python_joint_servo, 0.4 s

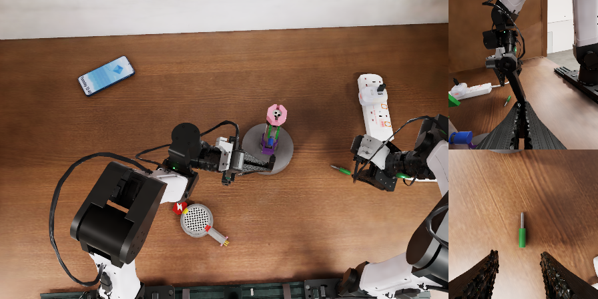R joints -30 99 58 -51 -30 -92, 287 -313 61, 23 45 -86, 89 -46 0, 42. L joints -27 114 44 67 76 12, 267 -68 166, -22 -98 -1, -96 22 -15, 6. Camera 33 24 906, 35 0 -94, -4 -100 -1
right.servo_j([-0.516, 1.724, 1.020, -0.897, -0.525, -1.614])
right.gripper.move(0.042)
left.servo_j([-0.471, 1.988, 0.765, 1.169, 1.326, 0.212])
left.gripper.move(0.006)

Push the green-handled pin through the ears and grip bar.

left.servo_j([-0.463, 1.995, 0.788, 1.171, 1.331, 0.198])
left.gripper.move(0.000)
